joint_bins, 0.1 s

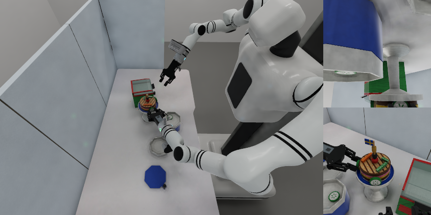R joints 0 76 -103 -110 72 47 -24, 368 -222 172, 54 45 -71, 64 -76 0, 37. L joints -42 -98 157 54 161 -29 -36, 425 -39 131, 41 -85 -33, 90 43 0, 30. Camera 375 431 730, 0 -64 -77, -100 -1 0

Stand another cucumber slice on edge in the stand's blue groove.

128 128 128 128 128 128 128 150 129 128 127 129 128 130 130 172
